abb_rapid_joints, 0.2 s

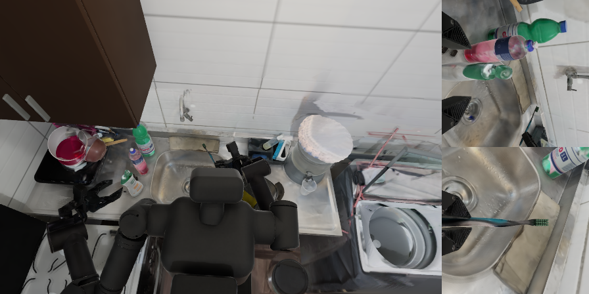R joints -13 -11 23 -109 -7 67 31, 451 13 214, 35 62 -70, 69 -68 -26, 12. L joints 50 19 58 -112 28 7 -68, 227 481 344, 76 -44 -47, -50 -86 0, 66. Camera -188 -29 1452, 52 2 -85, 7 -100 2
T_ROB_R: MoveAbsJ [-12.9,-11.2,23.4,-108.7,-6.8,67.3,30.8], vmax, fine, tool0;
T_ROB_R: g_MoveTo 11.7;
T_ROB_L: MoveAbsJ [49.9,19.4,57.8,-112.4,27.7,7.0,-68.5], vmax, fine, tool0;
T_ROB_L: g_MoveTo 65.7;

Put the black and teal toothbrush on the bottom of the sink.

T_ROB_R: MoveAbsJ [-20.1,-9.4,36.7,-98.7,-6.4,65.4,30.4], vmax, fine, tool0;
T_ROB_R: g_MoveTo 0.0;
T_ROB_L: g_MoveTo 65.8;
